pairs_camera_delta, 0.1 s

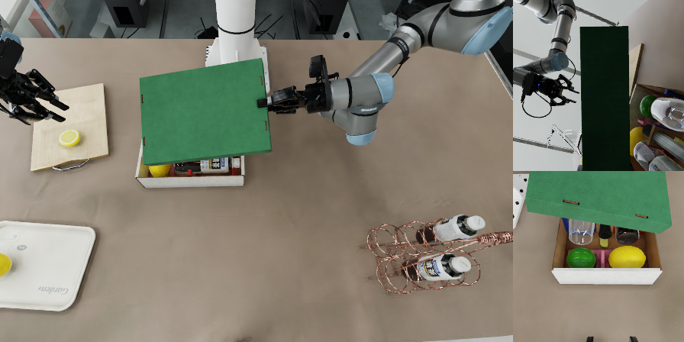R -508 -152 663, 43 37 83, 4 90 -43, 36. L 15 -174 680, -99 11 13, 14 9 99, 38. Camera 799, 5 -43 -90

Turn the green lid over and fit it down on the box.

R: position x=+1 y=-1 z=+0 rotation rx=-0.1 ry=-0.1 rz=+0.2 grip=-1 | L: position x=-82 y=+12 z=+11 rotation rx=-19.6 ry=+5.9 rz=+1.1 grip=-38
